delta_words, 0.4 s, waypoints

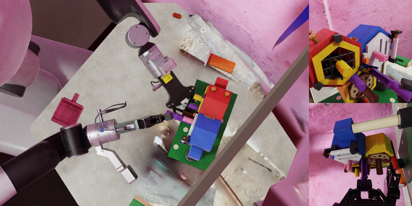R 33 1221 181, 97 -15 22, 9 97 24, 13. L 103 1287 202, 58 25 -77, -80 2 -60, 0. Camera 1343, 0 98 18, 100 0 0

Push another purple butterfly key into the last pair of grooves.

R right 7 near 2 ccw 1 tipright 1 close 13 L right 0
